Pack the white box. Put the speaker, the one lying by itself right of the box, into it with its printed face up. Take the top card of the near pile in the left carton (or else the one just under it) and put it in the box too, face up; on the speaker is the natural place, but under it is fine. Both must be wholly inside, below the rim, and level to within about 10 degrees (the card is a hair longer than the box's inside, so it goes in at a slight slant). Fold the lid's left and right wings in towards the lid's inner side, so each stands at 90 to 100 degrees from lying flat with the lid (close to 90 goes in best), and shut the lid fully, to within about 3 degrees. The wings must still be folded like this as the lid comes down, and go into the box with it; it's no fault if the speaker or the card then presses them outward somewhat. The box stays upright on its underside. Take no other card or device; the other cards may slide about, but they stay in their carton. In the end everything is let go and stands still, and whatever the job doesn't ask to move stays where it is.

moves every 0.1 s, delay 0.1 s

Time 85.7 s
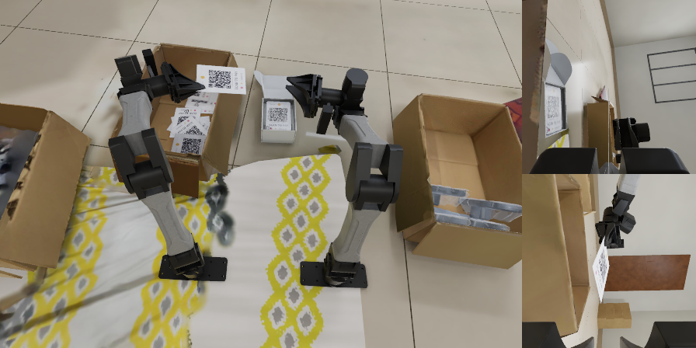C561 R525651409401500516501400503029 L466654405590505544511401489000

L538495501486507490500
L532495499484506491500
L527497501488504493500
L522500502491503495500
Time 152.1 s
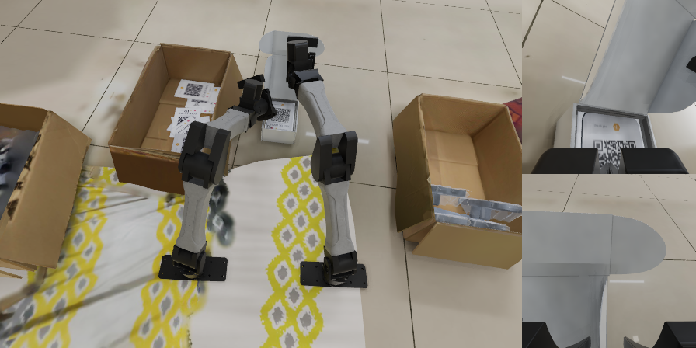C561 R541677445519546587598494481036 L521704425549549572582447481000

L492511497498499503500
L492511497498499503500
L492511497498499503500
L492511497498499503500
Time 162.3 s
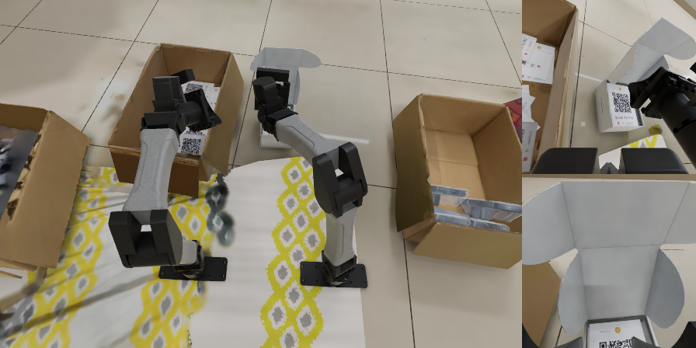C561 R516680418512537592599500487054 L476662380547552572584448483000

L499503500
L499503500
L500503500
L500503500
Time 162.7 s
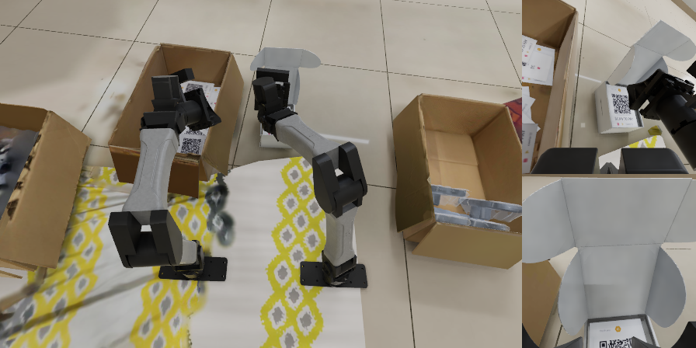C561 R516680418512537592599500487054 L476662380547552572584448483000

L500503500
L500503500
L500502500
L500502500
L500502500
R494497502503497500508 L500502500
R488494503506493500509 L500502500
R482494504507489500513 L500502500
R481501501505487497509 L500502500
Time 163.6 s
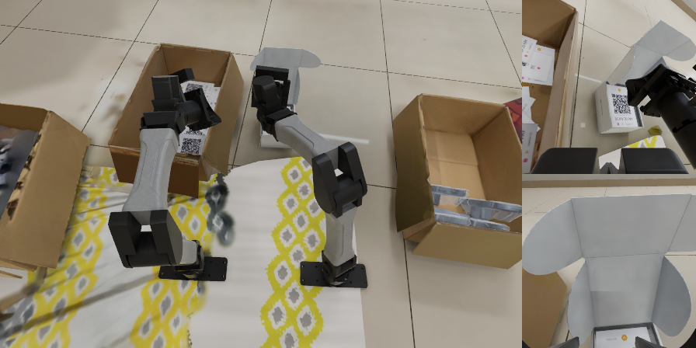C561 R512675420507529595600504492066 L476662380547552572584448483000

R486510504502489496507 L500502500
R491515508500491495500 L500502500
R496518506498494495500 L500502500
R499515509498497496500 L500502500
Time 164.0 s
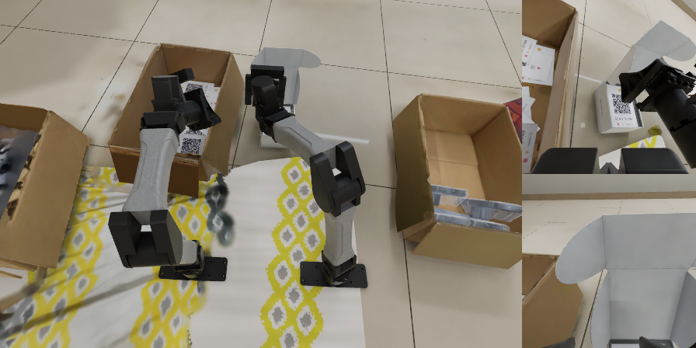C561 R507678422498528596600503501072 L476662380547552572584448483000

R501505511500498497500 L500502500
R502500513 L500502500
R503499509 L500502500
R506502509
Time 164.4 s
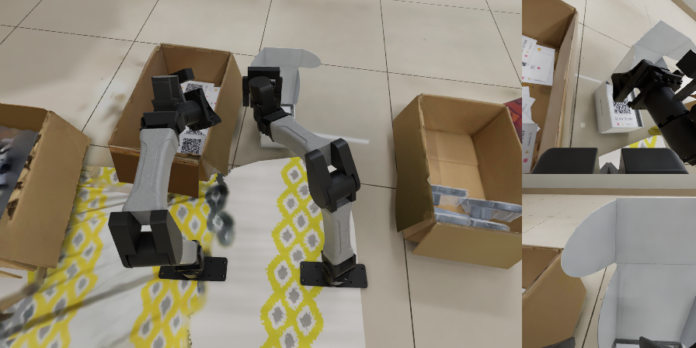C561 R505678424497527596600502503072 L476662380547552572584448483000

R507503511
R508504512
R509504513
R509504510
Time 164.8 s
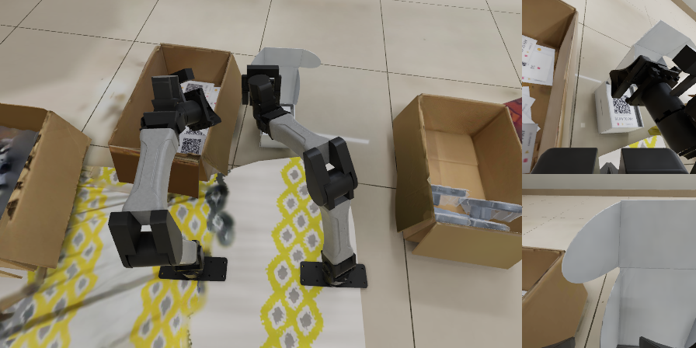C561 R505679427496527596600502503072 L476662380547552572584448483000

R509503508
R508502505
R508501504
R508501504
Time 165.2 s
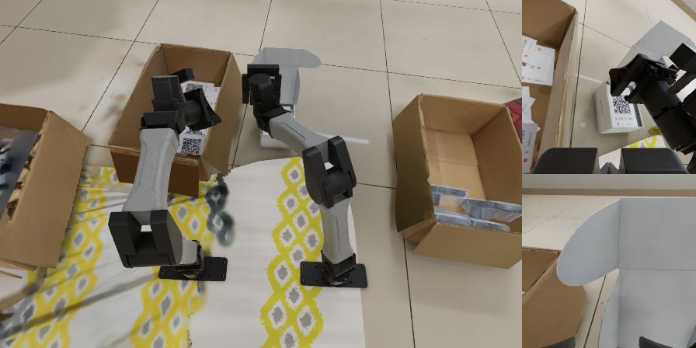C561 R505679428496527596600502503072 L476662380547552572584448483000

R508502504
R507502504
R505502502
hold
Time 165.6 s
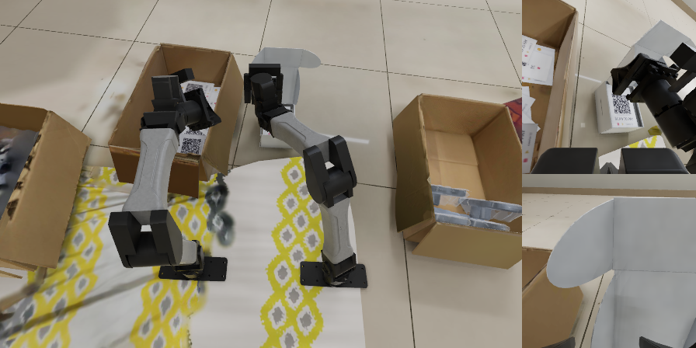C561 R507679429497527596600500503072 L476662380547552572584448483000

hold
hold
hold
hold
R501500500500500501472
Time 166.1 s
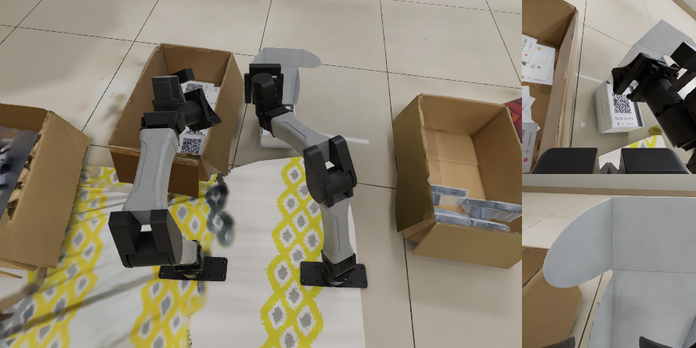C561 R507679429497527596600500503066 L476662380547552571584448483000

R502500500500500501472
R504500500500500501462
R505500500500501501484
R505500499500501500470
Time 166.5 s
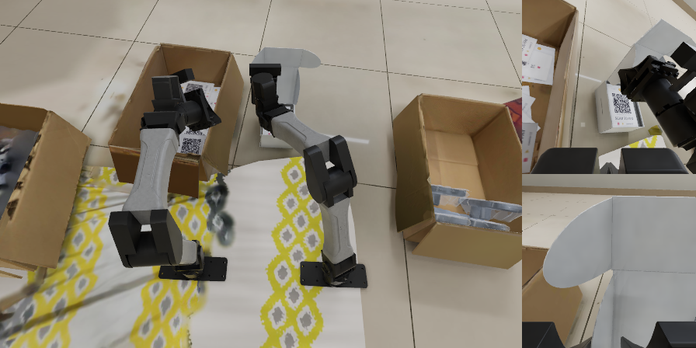C561 R508679429497528596600500503012 L476662380547552571584448483000

R503500499500501500484
R502500499500500500492
R501500498
R502500498
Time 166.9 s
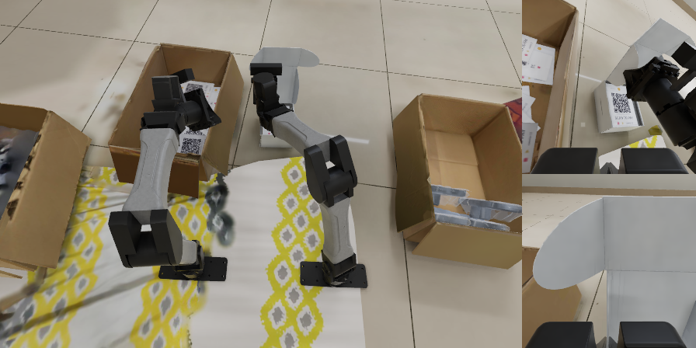C561 R508679429497527596600501503001 L476662380547552571584448483000

R502500498
R502500498
R502500498
R502500498
R502500498
R502500498
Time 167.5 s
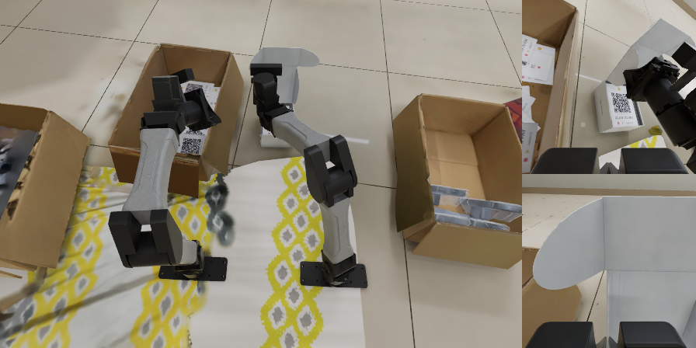C561 R508679429497527596600501503001 L476662380547552571584448483000

R502500498
R502500498
R501500498
hold
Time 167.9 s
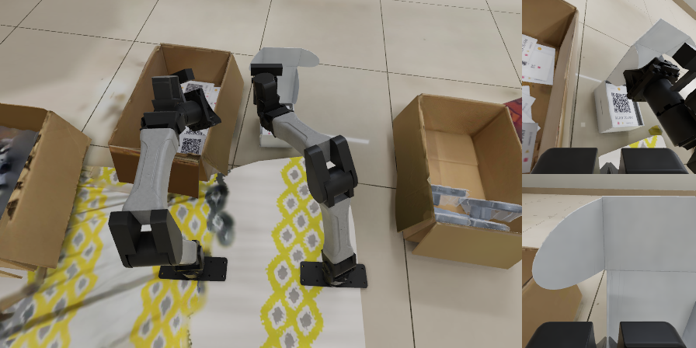C561 R508680429496527596600501504001 L476662380547552571584448483000

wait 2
R501500500500501500540
R501499500500501500540
R500497501501501501540
R499492503503501502531
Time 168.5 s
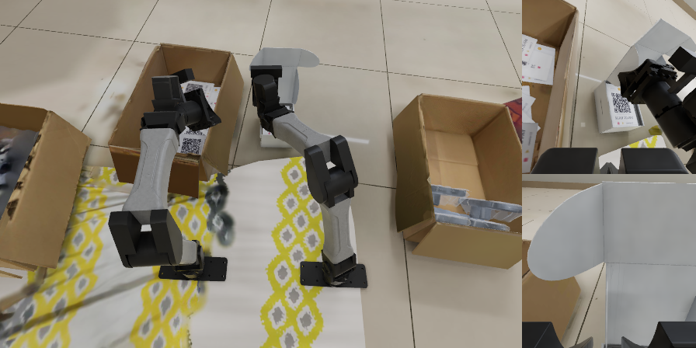C561 R509682428497529596600499504053 L476662380547552571584448483000

R499492503502501502514
R499493502502500502505
R499494502
R498494502
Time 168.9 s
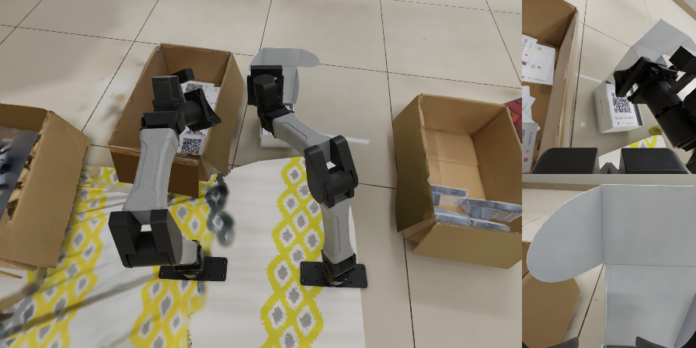C561 R509681428497529596600500503063 L476662380547552571584448483000

R499495501
R499495501
R499495501
R499494490
R499493478
R499493467
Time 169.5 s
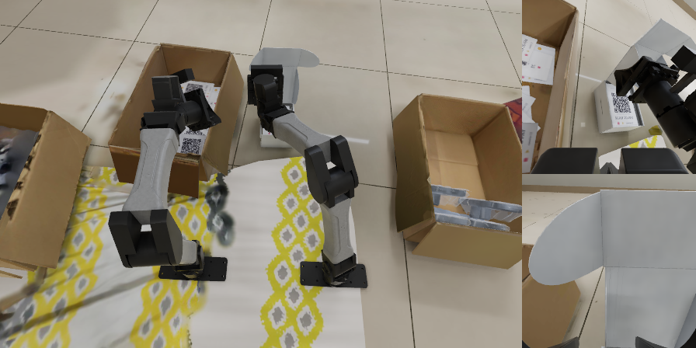C561 R509679427497527596600500503063 L476662380547552571584448483000

R498495463
R503499465496501499500
R510503468493502499500
R526504479489505499505
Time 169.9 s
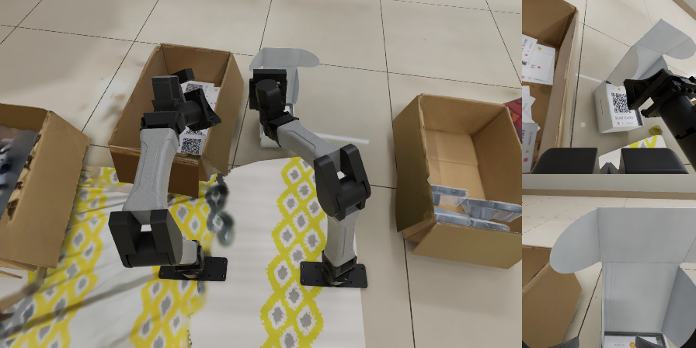C561 R512675415498530595600500502063 L476662380547552571584448483000

R535503488488506499505
R528502497491505500500
R529495503493505501500
R528489503492504502500
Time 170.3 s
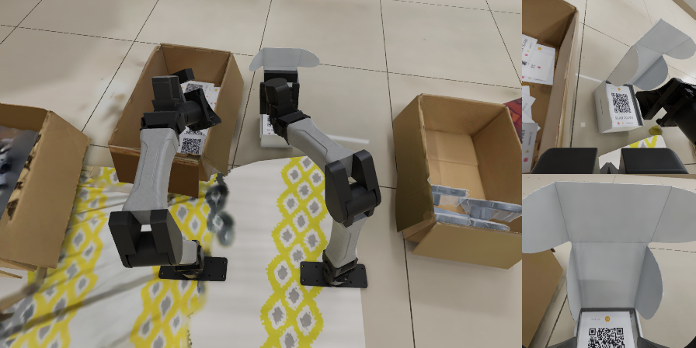C561 R523678412506542591600497495067 L476662380547552571584448483000

R519489503494502502500
R521488508495503503507
R522491509493502502507
R515497517494501502500
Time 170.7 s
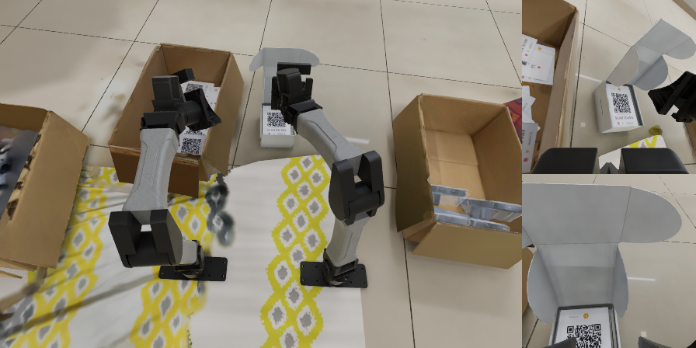C561 R532674413510550586599496490073 L476662380547552571584448483000

R506507525496500502500
R496520520496499501500
R491532517493497500500
R492531516493498499500
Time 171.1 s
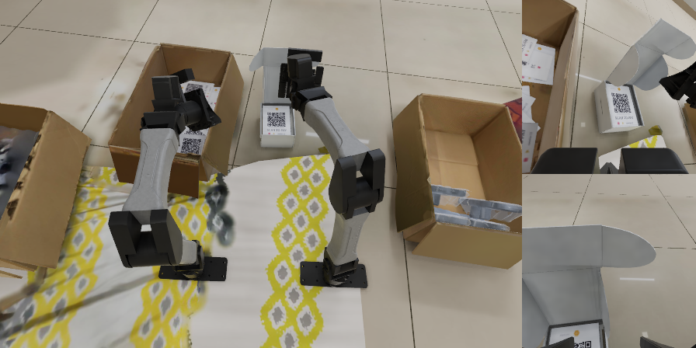C561 R536670419511549587599498488073 L476662380547552571584448483000

R493525518495498500500
R496521513496499500500
R497521512496499500500
R496521512496499499500
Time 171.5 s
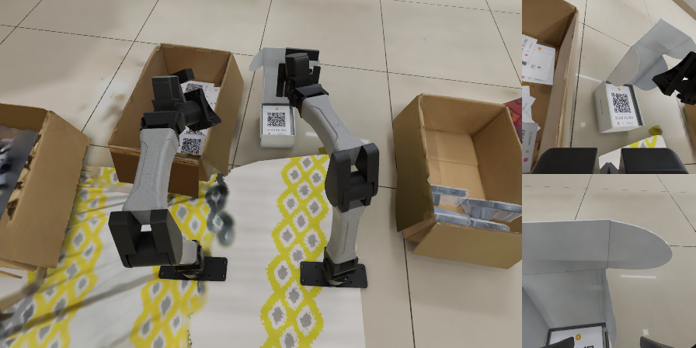C561 R535672422511549586599499488073 L476662380547552571584448483000

R496522513495498499500
R496524513495498499500
R496525513495498499500
R496525511495498499500
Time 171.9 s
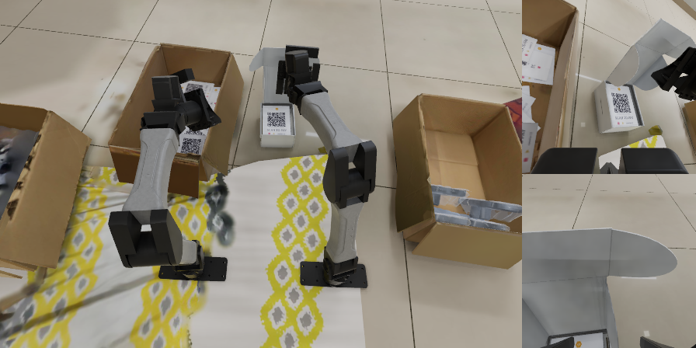C561 R535672425511549587599499488073 L476662380547552571584448483000

R496524508495498499500
R496522505495498499500
R497521505495498499500
R497521505495499499500
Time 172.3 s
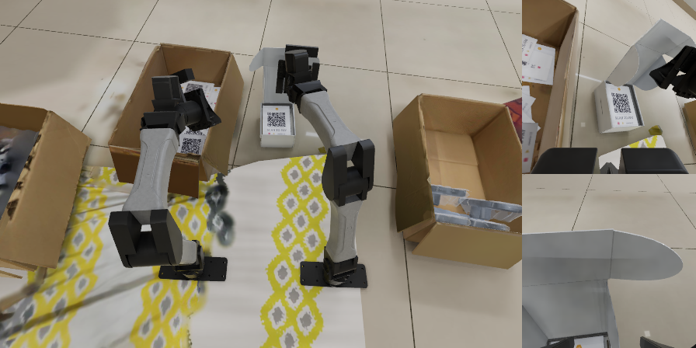C561 R535672426510549586599499489073 L476662380547552571584448483000

R497522504495499499500
R498521502495499499500
R498514501497499499500
R499505500
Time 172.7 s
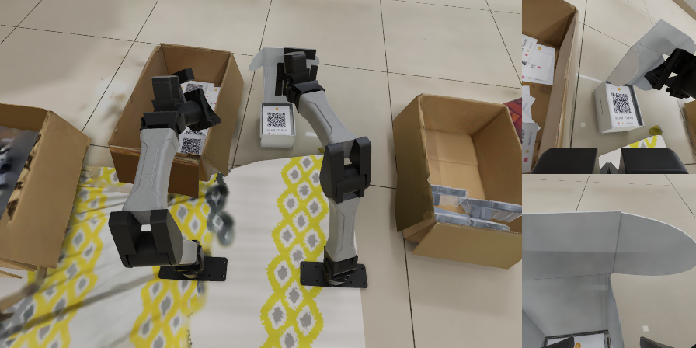C561 R534678427510553584599498489073 L476662380547552571584448483000

hold
hold
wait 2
R501499500500500500471
R502499500500500500471
